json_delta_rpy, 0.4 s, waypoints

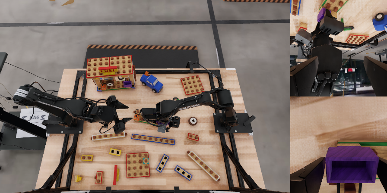R -6 -84 50, 1 0 -100, 22 97 0, 59. L -13 101 240, 27 -75 -60, 94 34 0, 56. Camera -296 6 1050, 42 1 -91, 0 -100 -1

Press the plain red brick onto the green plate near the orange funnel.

{"right": {"position": {"x": 0.2, "y": -18.8, "z": 39.3}, "rotation": {"roll": 0.5, "pitch": -0.6, "yaw": 3.6}, "grip": 0.73}, "left": {"position": {"x": -0.3, "y": -0.2, "z": -0.3}, "rotation": {"roll": -0.1, "pitch": 0.0, "yaw": -0.2}, "grip": 0.71}}
